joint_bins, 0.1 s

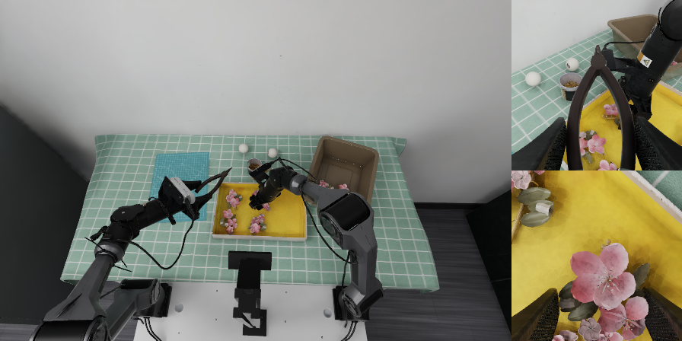R joints 36 116 -73 16 39 -18, 322 -27 29, 7 27 -96, 66 -73 -15, 60. L joints 3 60 -28 -86 48 103, 261 142 232, 61 -69 -39, -73 -68 7, 49. Camera -91 -25 926, 52 2 -86, 2 -100 -1

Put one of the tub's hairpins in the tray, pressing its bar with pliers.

128 128 128 128 128 129 185 128 128 128 128 128 128 77
